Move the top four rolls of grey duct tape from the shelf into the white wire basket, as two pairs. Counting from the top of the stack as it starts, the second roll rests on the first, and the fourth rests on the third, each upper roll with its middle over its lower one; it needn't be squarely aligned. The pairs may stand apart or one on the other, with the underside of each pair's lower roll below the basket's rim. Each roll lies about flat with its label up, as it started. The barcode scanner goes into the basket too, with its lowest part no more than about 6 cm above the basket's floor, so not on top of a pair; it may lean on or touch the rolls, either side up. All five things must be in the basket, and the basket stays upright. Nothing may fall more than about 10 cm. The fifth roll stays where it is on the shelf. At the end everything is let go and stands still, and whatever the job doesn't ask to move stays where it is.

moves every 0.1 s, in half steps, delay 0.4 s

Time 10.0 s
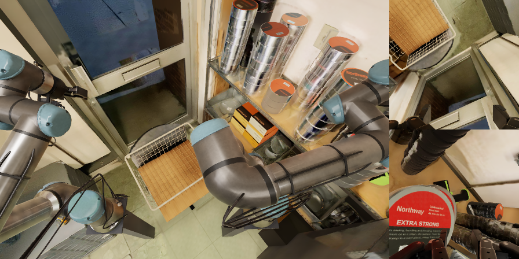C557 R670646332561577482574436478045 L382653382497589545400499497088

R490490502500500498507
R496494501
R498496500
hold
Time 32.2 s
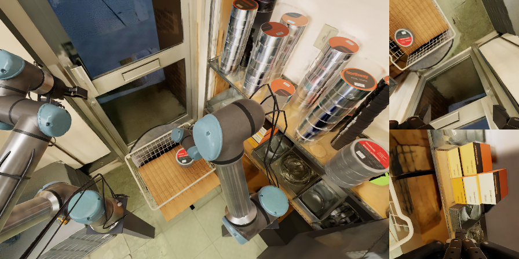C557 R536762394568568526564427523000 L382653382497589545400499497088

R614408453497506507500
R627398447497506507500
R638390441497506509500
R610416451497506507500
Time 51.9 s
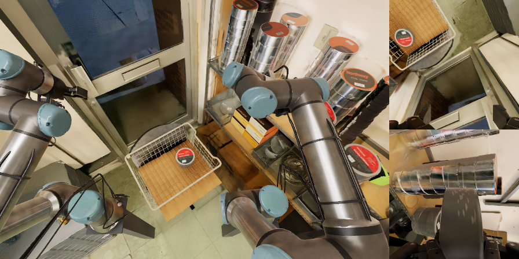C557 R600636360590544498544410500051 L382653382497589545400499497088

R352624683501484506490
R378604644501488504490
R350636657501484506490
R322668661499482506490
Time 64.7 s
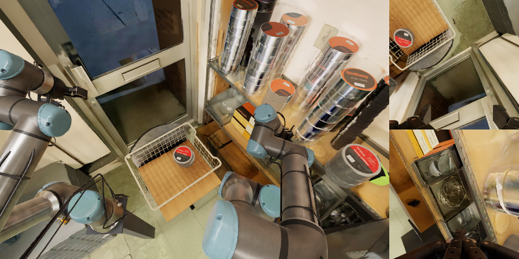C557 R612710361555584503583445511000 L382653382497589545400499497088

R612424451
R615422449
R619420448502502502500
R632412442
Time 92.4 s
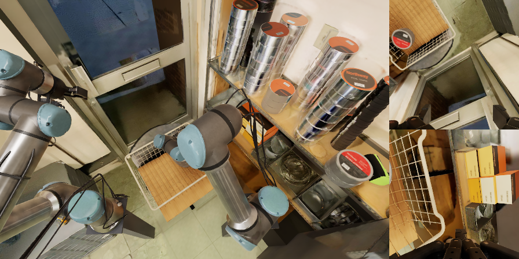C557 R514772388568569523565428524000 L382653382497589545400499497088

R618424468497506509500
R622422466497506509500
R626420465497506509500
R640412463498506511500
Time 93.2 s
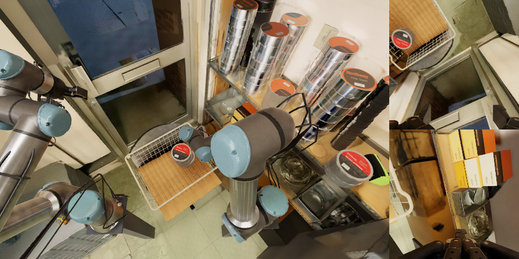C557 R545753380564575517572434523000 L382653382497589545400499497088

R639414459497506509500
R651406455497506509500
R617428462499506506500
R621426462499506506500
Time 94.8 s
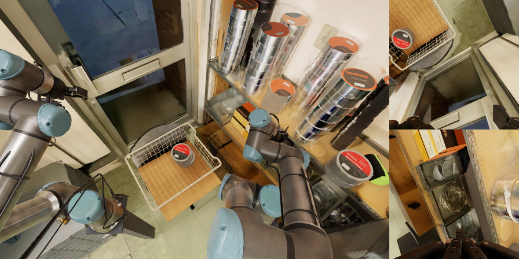C557 R608713362555583508581444517000 L382653382497589545400499497088

R647402447501506504500
R617422458
R620420456502504502500
R624418453502504502500
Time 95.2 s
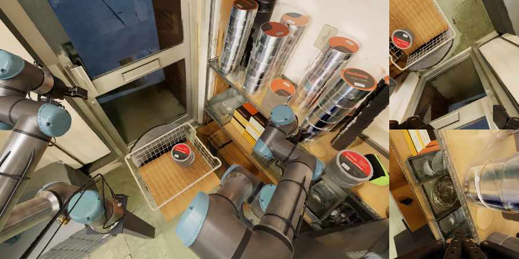C557 R623703357554584507582445515000 L382653382497589545400499497088

R635408447502506502500
R647402443502506502500
R614424455
R618422452
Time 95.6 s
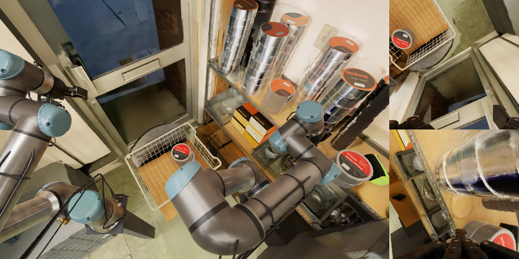C557 R639693352553585506583447513000 L382653382497589545400499497088

R621420450502504500500
R597436460
R570454470
R541472481
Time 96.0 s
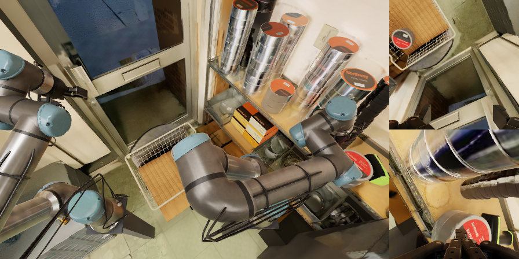C557 R655682346553585506584447511000 L382653382497589545400499497088

R521486490
R509494494
hold
R494504503
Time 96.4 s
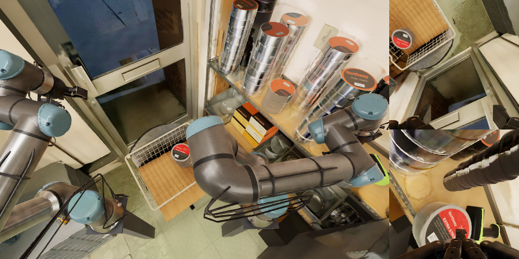C557 R667674341553585506584447510000 L382653382497589545400499497088

R492506503
R490506504
R492506503
R494504503
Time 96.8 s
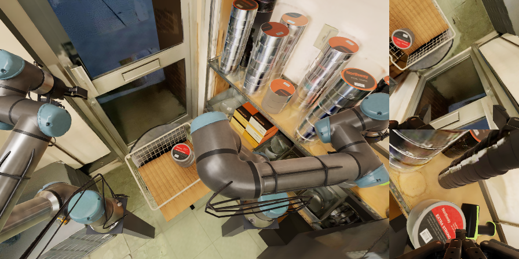C557 R669672340553585506584447509000 L382653382497589545400499497088

hold
hold
hold
hold
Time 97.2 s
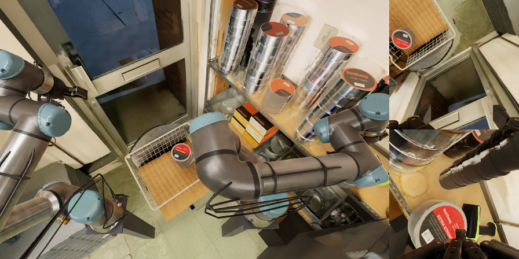C557 R669673340553585506584447509000 L382653382497589545400499497088

hold
R512504496
R521512492
R529520489
R533526489
R537530488
R536530486
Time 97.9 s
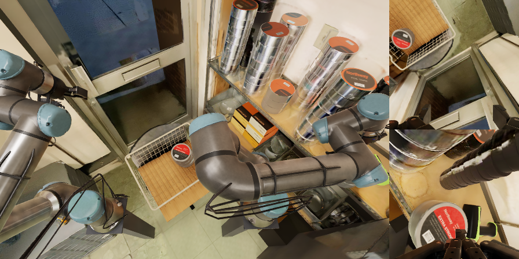C557 R669673340553585506584447509000 L382653382497589545400499497088

R536530486
R536530486500502502500
R537530488
R538530488
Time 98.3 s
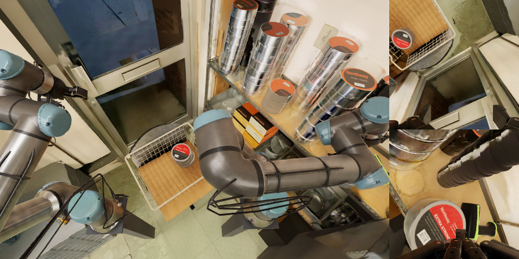C557 R672676339553585506584447509000 L382653382497589545400499497088

R538530488
R538530486
R538530486
R536530486
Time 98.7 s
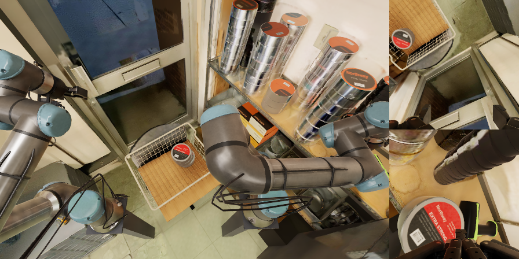C557 R677679337553585506584447509000 L382653382497589545400499497088

R537530488
R537530488
R537532488
R538532486500502500500
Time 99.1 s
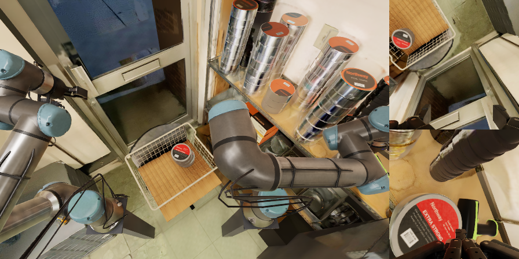C557 R681683336553585505585447508000 L382653382497589545400499497088

R538532486
R538532486
R536530486
R537530488
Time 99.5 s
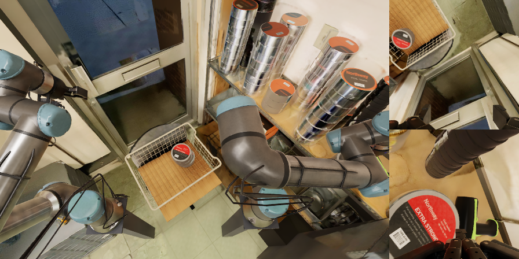C557 R686686334553585505585447508000 L382653382497589545400499497088

R537530488
R537530488
R536530486
R538530486
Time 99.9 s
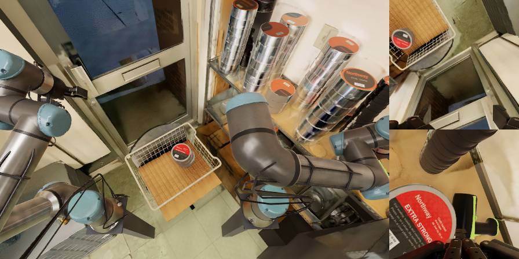C557 R690690333553585505585447508000 L382653382497589545400499497088

R538530486
R536530486500502500500
R533532489
R531536491
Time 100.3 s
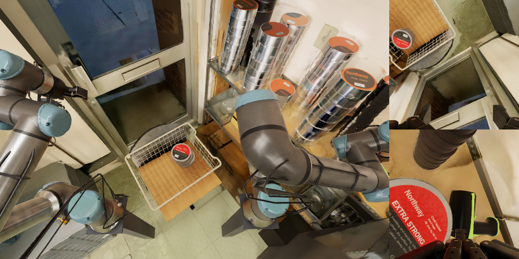C557 R695693331553585505585447508000 L382653382497589545400499497088

R527540493
R525544494
R523544494
R521540494
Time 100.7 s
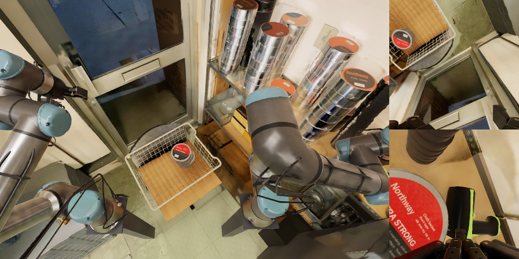C557 R699697330553585505585447507000 L382653382497589545400499497088

R504530499
R486520502
R470512505
R459506509
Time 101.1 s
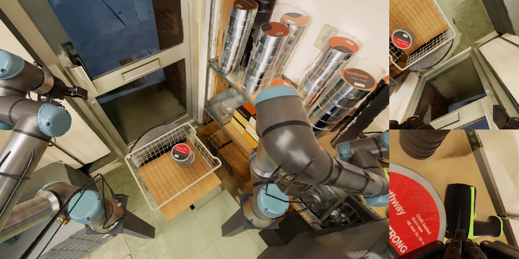C557 R702701329553585504584447507000 L382653382497589545400499497088

R455502509
R459502509
R457504509
R457504509
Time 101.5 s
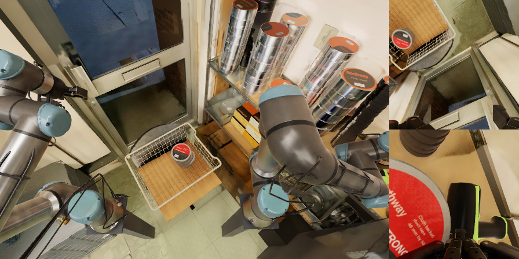C557 R702704329553585504585447507000 L382653382497589545400499497088

R453504510
R451504510
R449502508
R457502507
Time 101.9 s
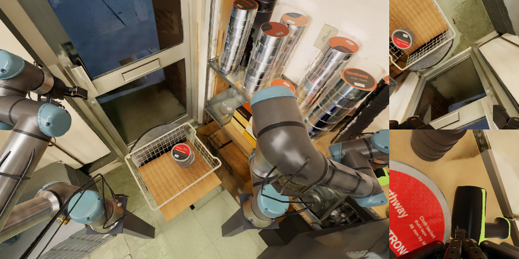C557 R697704330553585504584447507000 L382653382497589545400499497088

R470472505
R484440503
R454414506499514494540
R422394509497528484540
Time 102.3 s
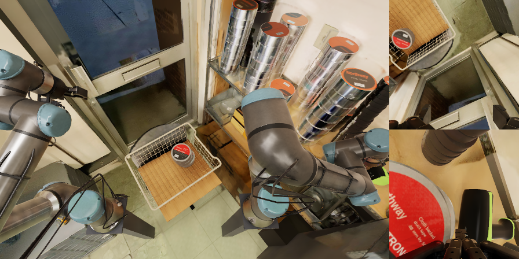C557 R692704331553585504584447507000 L382653382497589545400499497088

R387386513498542476540
R362384513497552472540
R386414511498542476540
R380414510498544476540
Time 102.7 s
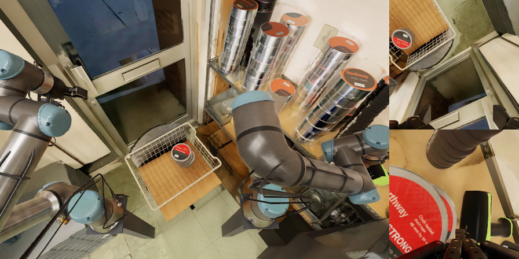C557 R688699331553584503584446505000 L382653382497589545400499497088

R376410508498546474540
R402430506499536480540
R430444506499526484536
R460466503500514490522
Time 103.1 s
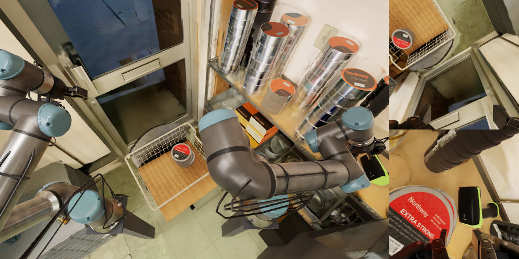C557 R674686333561579492578438491040 L382653382497589545400499497088

R480482501499506494509
R490490500500502498507
R496494501
R498498500
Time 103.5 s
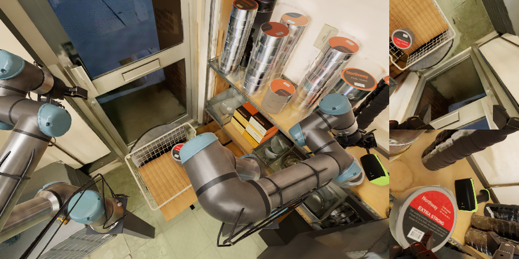C557 R662677334565573481571432480079 L382653382497589545400499497088

hold
hold
hold
hold
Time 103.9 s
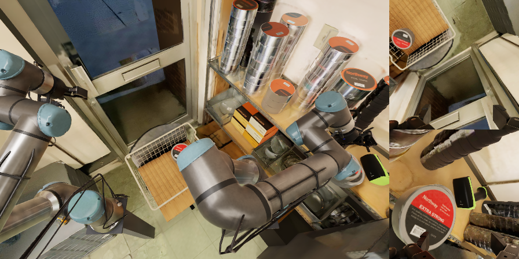C557 R660676334566572480569431479087 L382653382497589545400499497088

R498512502499500496500
R495522505496502490500
R489534506496502487500
R487542508495502485500
R485544509495502483500
R487536508496502487500
R487536508496502487500
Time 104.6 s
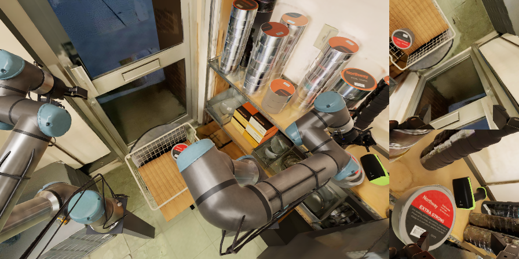C557 R660676335567571480568430479087 L382653382497589545400499497088

R487538508496502487500
R485540509493502485500
R483544509493502483500
R483546509493500483500
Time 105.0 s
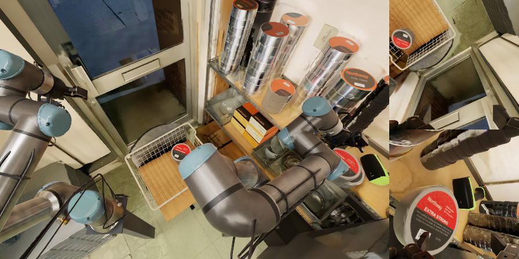C557 R658681336572566478563425480087 L382653382497589545400499497088

R487536506496500487500
R487536506496500487500
R487536508496502487500
R485540509495502485500
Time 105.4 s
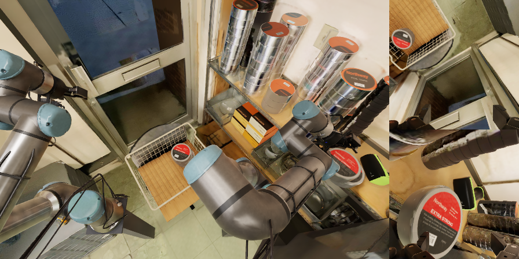C557 R657685337575561476558421481087 L382653382497589545400499497088

R483544509495502483500
R483546509495502483500
R485536507496502487500
R488536504496500487500
